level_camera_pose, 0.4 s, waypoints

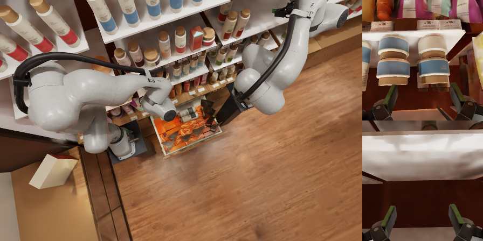R 549 727 838, -33 53 78, -92 1 -39, 91. L -170 974 458, -33 63 70, -91 0 -42, 90. Camera 1120, 0 97 25, 100 1 0
R637682460467553578408501461091 L457744364467563570409500458090

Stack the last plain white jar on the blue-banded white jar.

L459743364465561571410499456091
